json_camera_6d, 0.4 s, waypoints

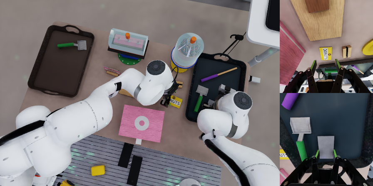R 379 104 1034, 0 23 97, 92 38 -9, 55. L 165 25 1009, 32 34 88, 39 -90 21, 73. Camera 1048, 0 -22 -98
{"right": {"position": [0.379, 0.104, 1.034], "rotation": [0.390, -0.895, 0.217, 0.921, 0.380, -0.089], "gripper": 0.055}, "left": {"position": [0.165, 0.025, 1.009], "rotation": [-0.866, -0.277, 0.416, 0.388, -0.898, 0.209], "gripper": 0.073}}

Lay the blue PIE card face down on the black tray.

{"right": {"position": [0.378, 0.104, 1.038], "rotation": [0.398, -0.892, 0.215, 0.918, 0.388, -0.088], "gripper": 0.076}, "left": {"position": [0.166, 0.026, 1.012], "rotation": [-0.866, -0.278, 0.415, 0.388, -0.898, 0.209], "gripper": 0.073}}
